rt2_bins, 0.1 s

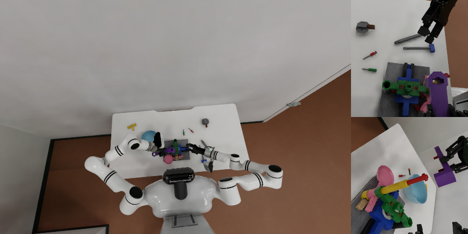R 266 -96 253, 41 75 -51, 48 30 82, 52. L 254 79 271, -6 -47 -88, -99 -7 11, 26. Camera 74 11 1396, 36 -2 -93, -10 -100 -1

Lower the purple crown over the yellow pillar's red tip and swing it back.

0 126 120 129 132 133 126 27 124 125 131 135 125 125 255
